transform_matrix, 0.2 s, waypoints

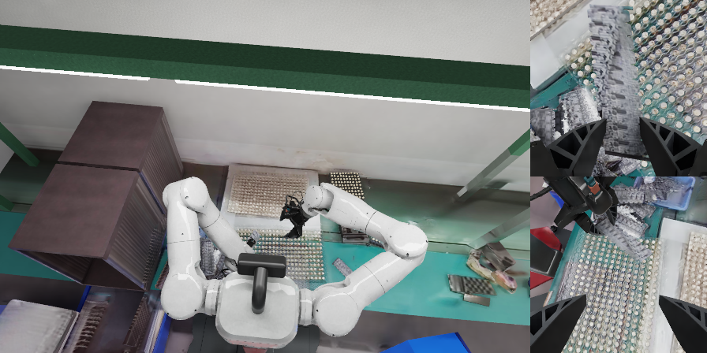R 345 -80 298, -12 46 -88, 97 26 0, 73. L 264 90 140, 33 1 -94, -52 -83 -19, 41. Camera -166 -7 1457, 54 2 -84, 9 -100 3
right matrix: -0.226 0.967 -0.118 0.345 0.853 0.255 0.456 -0.080 0.471 0.003 -0.882 0.298; gripper: 0.073
left matrix: 0.784 -0.523 0.334 0.264 -0.557 -0.831 0.006 0.090 0.274 -0.191 -0.943 0.140; gripper: 0.041

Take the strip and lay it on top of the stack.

right matrix: -0.226 0.967 -0.118 0.345 0.853 0.255 0.455 -0.080 0.470 0.003 -0.882 0.298; gripper: 0.074
left matrix: 0.693 -0.640 0.330 0.277 -0.659 -0.749 -0.068 0.079 0.290 -0.171 -0.942 0.164; gripper: 0.027
